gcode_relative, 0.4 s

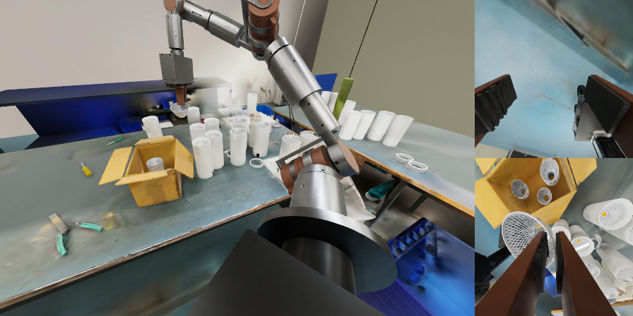R 646 -445 342, -4 15 -99, 43 -89 -15, 7. L 579 454 -47, 2 1 -100, 0 -100 -1, 72. Base. Head -55 34. Camera 116 -59 514, 47 -67 -57, -82 -58 0

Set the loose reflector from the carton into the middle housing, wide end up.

T1 G91 G1 X-90.4 Y-174.0 Z28.9 A-4.9 B1.8 C1.5 S4.1
